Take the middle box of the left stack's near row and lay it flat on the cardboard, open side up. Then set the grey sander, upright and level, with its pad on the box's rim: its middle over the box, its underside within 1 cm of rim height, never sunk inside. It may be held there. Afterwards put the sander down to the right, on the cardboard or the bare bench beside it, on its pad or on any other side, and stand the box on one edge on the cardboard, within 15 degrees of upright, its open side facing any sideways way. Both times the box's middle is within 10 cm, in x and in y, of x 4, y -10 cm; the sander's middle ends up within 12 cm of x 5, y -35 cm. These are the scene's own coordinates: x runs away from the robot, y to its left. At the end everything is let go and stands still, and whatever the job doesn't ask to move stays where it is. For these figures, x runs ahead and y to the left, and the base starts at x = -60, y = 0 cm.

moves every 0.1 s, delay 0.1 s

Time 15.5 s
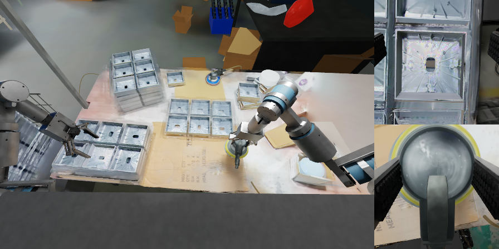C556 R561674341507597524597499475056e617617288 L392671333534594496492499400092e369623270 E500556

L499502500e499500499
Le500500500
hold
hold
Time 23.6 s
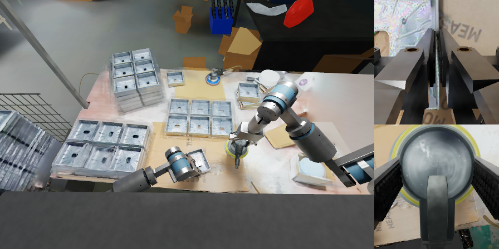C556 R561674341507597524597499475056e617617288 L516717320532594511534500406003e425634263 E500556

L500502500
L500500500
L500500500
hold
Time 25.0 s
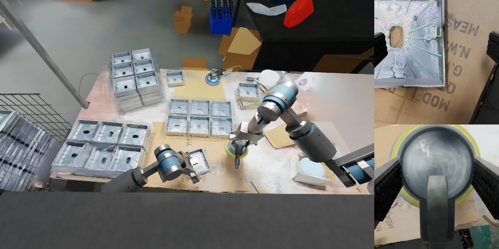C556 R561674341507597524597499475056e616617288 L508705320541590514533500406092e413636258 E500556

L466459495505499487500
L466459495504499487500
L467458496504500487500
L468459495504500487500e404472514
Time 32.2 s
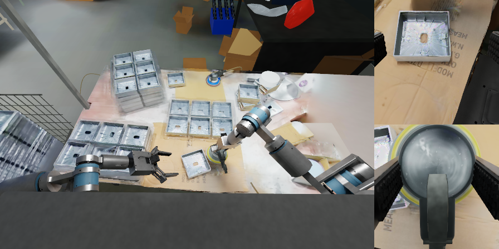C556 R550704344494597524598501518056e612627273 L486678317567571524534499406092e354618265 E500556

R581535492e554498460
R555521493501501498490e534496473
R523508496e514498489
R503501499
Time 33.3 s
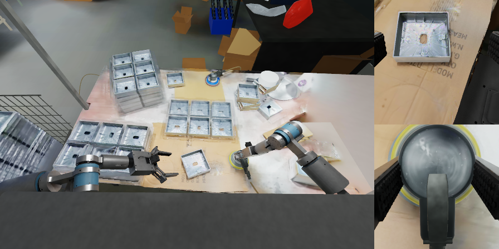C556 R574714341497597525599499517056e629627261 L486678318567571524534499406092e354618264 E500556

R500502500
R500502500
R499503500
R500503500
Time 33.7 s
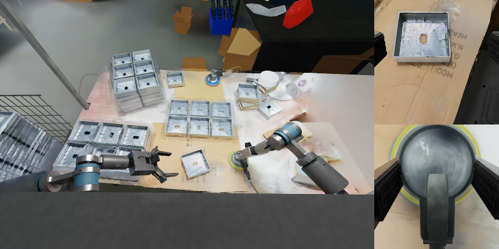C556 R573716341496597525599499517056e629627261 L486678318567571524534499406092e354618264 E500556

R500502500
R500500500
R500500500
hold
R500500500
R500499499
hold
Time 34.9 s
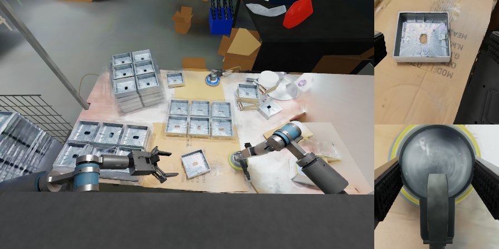C556 R573715341496597525598499517059e629628261 L486678318567571524534499406092e354618264 E500556

R500499500500500500534
R500499500500500500515
R501490500
R502480500
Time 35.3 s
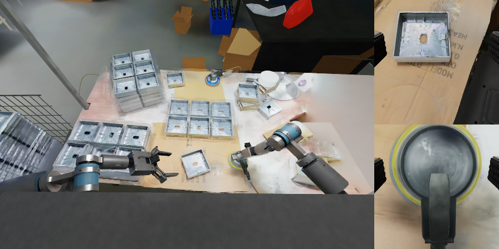C556 R573714341496597526598500517091e630627261 L486678318567571524534499406092e354618264 E500556

R504467501
R504456501
R505453501
R505454501
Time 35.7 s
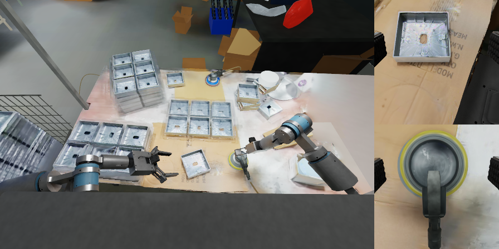C556 R575697341496597525598500517091e632625264 L486678317567571524534499406092e354618264 E500556

R503473501
R501492501
hold
hold
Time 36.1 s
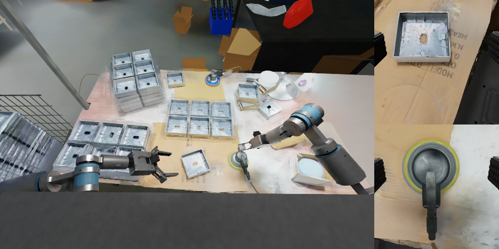C556 R575690342496596526598500517091e633623267 L486678317567571524534499406092e356619265 E500556

hold
L505506503e506504501
L517521510e521514502
L530535516e537524502
L539538517e545526502
L539533513e544522502
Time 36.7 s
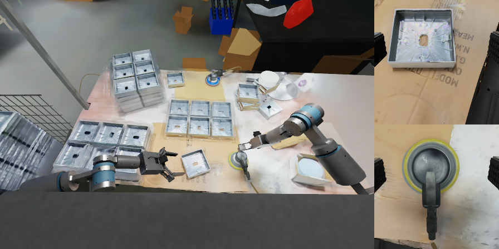C556 R575690342496596526598500517091e633623267 L497692323566571523534499406092e366625265 E500556

L528521508e531514501
L511508503e512505500
L501502500
hold
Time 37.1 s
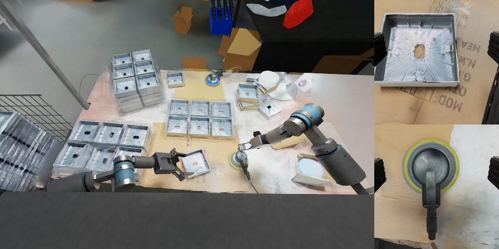C556 R575690342496596526598500517091e633623267 L504698324567571523534499406092e376630265 E500556

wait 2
L504507501e506503498
L514524500e517508495
L524542496500499500500e529512493
L529550491e535513491
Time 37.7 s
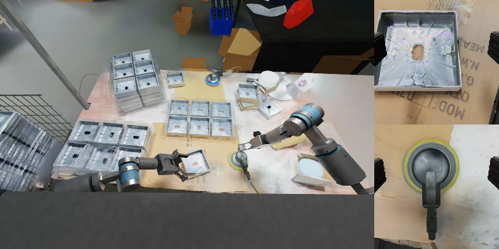C556 R575690342496596526598500517091e633623267 L509708325566571524535499406092e382632264 E500556

L529543488e534510492
L521527490e523506495
L509509495e510502498
L501501499
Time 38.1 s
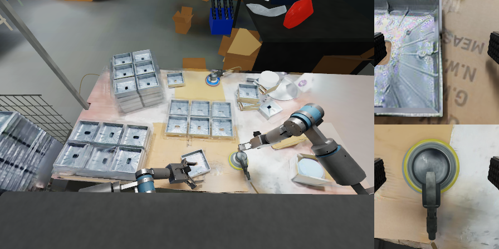C556 R575690342496596526598500517091e633623267 L517720321566571524535499406092e391635261 E500556

hold
hold
hold
L501500500500501500460
L501500500500501500460
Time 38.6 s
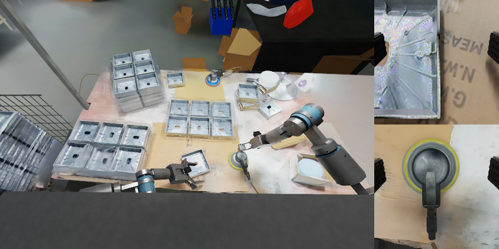C556 R575690342496596526598500517091e633623267 L518720321567571524535499406082e392635261 E500556

L500499500500500500460
L500500500500500500460
L500500500500500500460
L500499500500500500468
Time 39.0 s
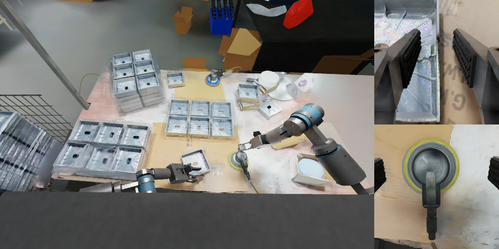C556 R575690342496596526598500517091e633623267 L518720321567570524534499406013e392635262 E500556

L500500500500500500487
hold
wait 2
L500493500
L500486500
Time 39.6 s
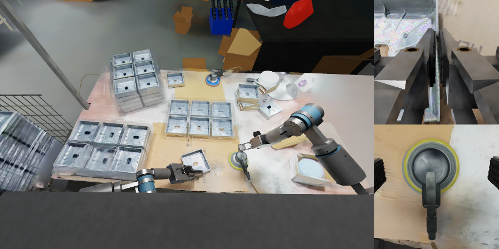C556 R575690342496596526598500517091e633623267 L518719321567571524535498406003e391635262 E500556

L496473509
L492462519e497499501
L488464532e499497506
L486469537
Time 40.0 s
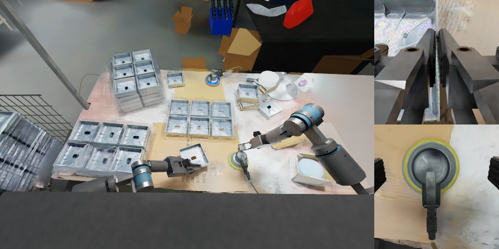C556 R575690342496596526598500517091e633623267 L515706328567571523535498406003e389634264 E500556

L491483523
L498495507e502500501
Le503502496
hold
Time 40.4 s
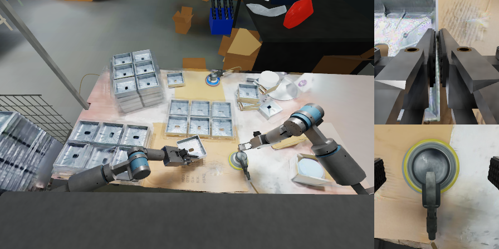C556 R575690342496596526598500517091e633623267 L512702334566571523535498406003e388632268 E500556

hold
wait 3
L500500500509509503498
L500500500517518507498
L499500501524525509498
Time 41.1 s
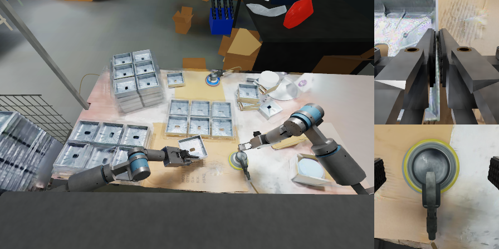C556 R575690342496596526598500517091e633623267 L513702334566571523521512403003e387631270 E500556

L499499502529531511498e493493512
L499500500530533512498e496494509
L500499499529532511498
L500500500530532511498
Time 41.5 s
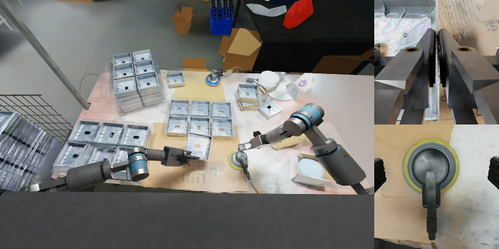C556 R575690342496596526598500517091e633623267 L513702334567571523469554422003e384628276 E500556

L499500502531532511498e500501498
L500499500530531511498e502503495
L500500499529531511498
L500500500530532511498
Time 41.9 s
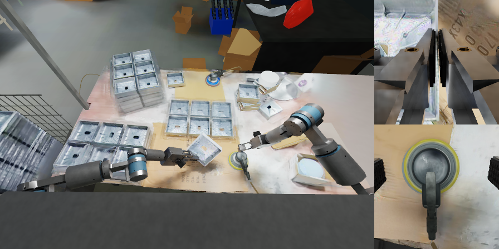C556 R575690342496596526598500517091e633623267 L513702334567571523432570480003e383627277 E500556

L500499501530532511498e501502498
L500500501530531511498e502502496
L500500500529531511498
L500500500524526509498
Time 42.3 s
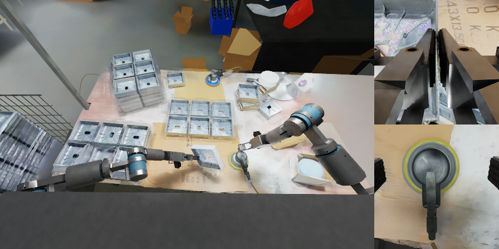C556 R575690342496596526598500517091e633623267 L513702334566571523429551549003e383626277 E500556

L500500500519520507498e502502497
L500500500510510504498e502503496
hold
hold
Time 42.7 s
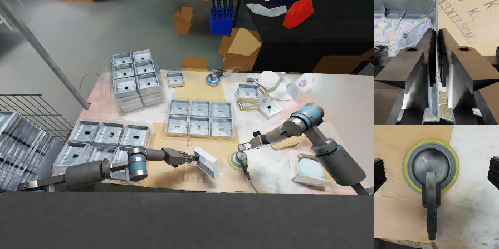C556 R575690342496596526598500517091e633623267 L512702335566571524436536568003e383627277 E500556

hold
L498502502502501501498e500500499
L492507508507502504498e500503494
L486512514513503507498e500506488
L482514516517505509498e500508484
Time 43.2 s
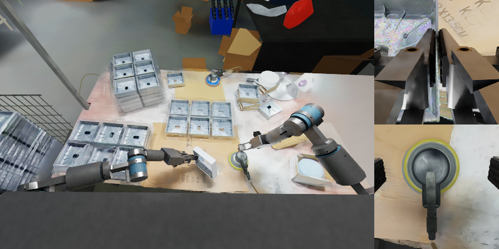C556 R575690342496596526598500517092e633623267 L509705338563572530437525574003e383628275 E500556

L482513515518505510498e500508482
L484510512515504509498e501507484
L491505507509503505498e500504490
L496502503503501502498e500502496
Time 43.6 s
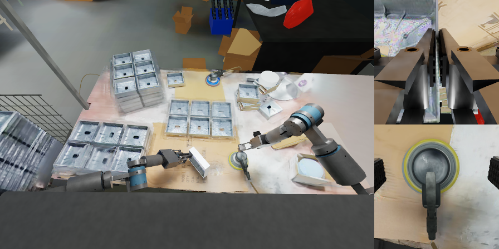C556 R575690342496596526598500517092e633623267 L503710343557571541441501580003e383631269 E500556

hold
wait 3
L500500500
L500502500
L500502500
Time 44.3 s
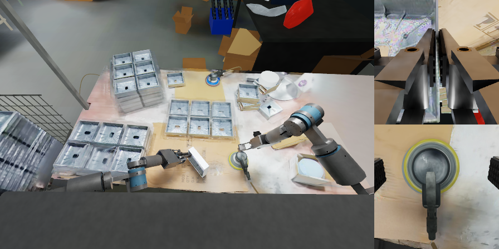C556 R575690342496596526598500517092e633623267 L503710343556572541441500581003e384631268 E500556

L500502500
L500502500e503504493
L500502500e504504492
L501502499
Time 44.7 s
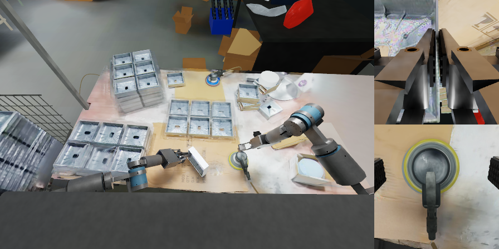C556 R575690342496596526598500517092e633623267 L502711343556571541441500581003e384632267 E500556

L501502499
L500502500
L500502500
L500502500
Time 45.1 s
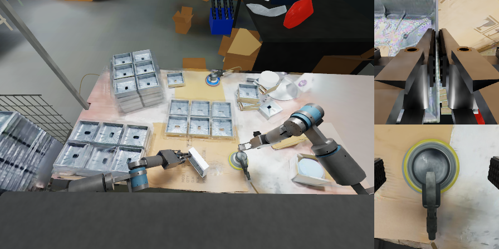C556 R575690342496596526598500517092e633623267 L503711343557571541441500581003e385632266 E500556

L500502500
L500502500
L500500500
L500500500
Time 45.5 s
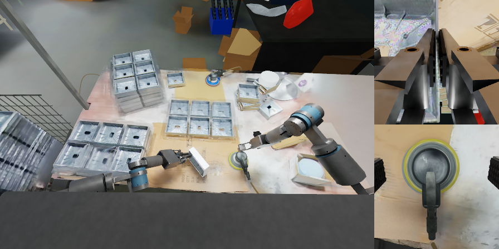C556 R575690342496596526598500517092e633623267 L503711344557571542441500581003e385632266 E500556

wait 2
L500500500500500500540
L500500500500500500540
L500500500500500500540
L500499500500500500526
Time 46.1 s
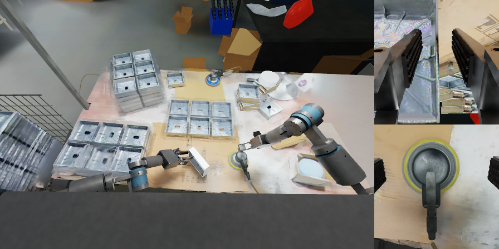C556 R575690342496596526598500517092e633623267 L503711344557571542441500581043e385632266 E500556

L500499500500500500513
L500499500500500500506
L494492496
L489486492
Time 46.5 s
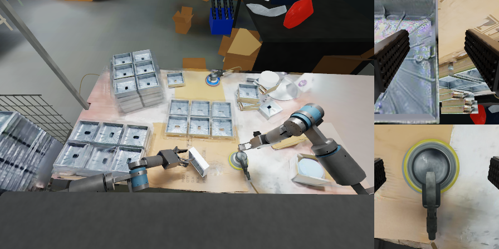C556 R575690342496596526599500517092e633623267 L502710343557571542441500581055e383632266 E500556

L481479486
L476472482
L475471482
L476472482
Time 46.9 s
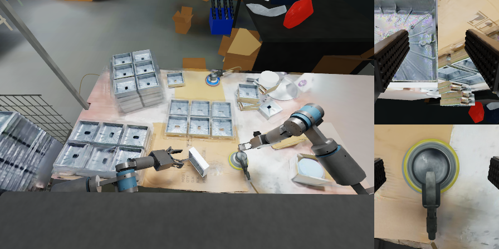C556 R575690342496596526598500517092e633623267 L493699337557571542440501580055e373629262 E500556

L475470482
L475471481
L485484489e486495490
L496497497
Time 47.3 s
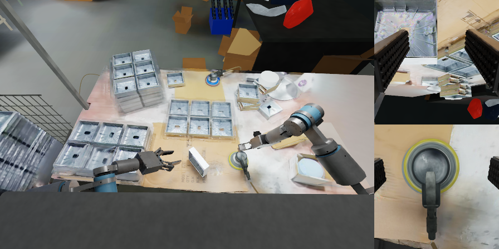C556 R575690342496596526598500517092e633623267 L485688330557571542441501580055e363626259 E500556

hold
hold
hold
hold
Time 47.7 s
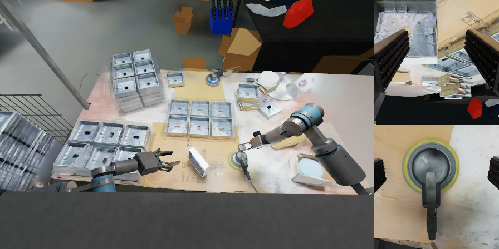C556 R575690342496596526598500517092e633623267 L485688330557571542440501580055e363626258 E500556

hold
hold
hold
hold
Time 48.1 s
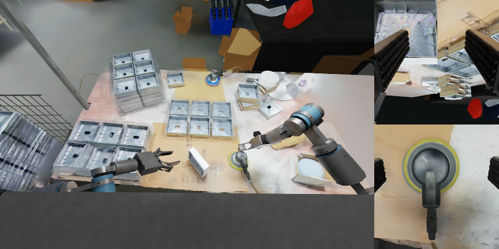C556 R575690342496596526598500517092e633623267 L485688330557571542440501580055e363626258 E500556

hold
hold
hold
hold
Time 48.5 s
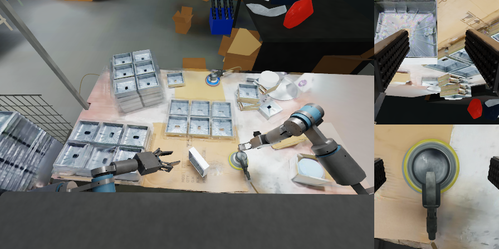C556 R575690342496596526598500517092e633623267 L485688330557571542440501580055e363626258 E500556

hold
hold
hold
hold
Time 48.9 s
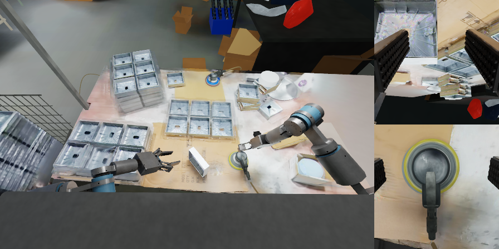C556 R575690342496596526598500517092e633623267 L485688330557571542440501580055e363626258 E500556

done
